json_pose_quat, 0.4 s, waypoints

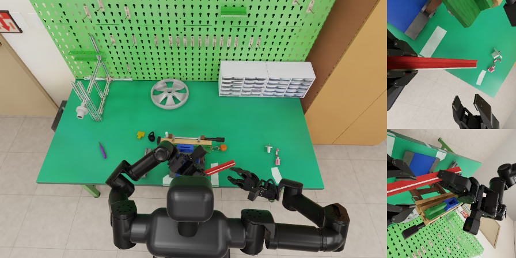R 330 -201 255, 47 86 -20, 64 -18 75, 44. L 339 -62 210, 11 -61 -78, -84 -48 25, 25. Camera -151 -29 1428, 54 2 -84, 4 -100 0
{"right": {"position": [0.330, -0.201, 0.255], "rotation": [0.066, -0.437, -0.639, -0.630], "gripper": 0.044}, "left": {"position": [0.339, -0.062, 0.210], "rotation": [0.259, 0.835, -0.441, 0.203], "gripper": 0.025}}

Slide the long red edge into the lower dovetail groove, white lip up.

{"right": {"position": [0.335, -0.196, 0.220], "rotation": [-0.033, -0.420, -0.649, -0.633], "gripper": 0.045}, "left": {"position": [0.340, -0.070, 0.186], "rotation": [0.230, 0.841, -0.452, 0.187], "gripper": 0.011}}
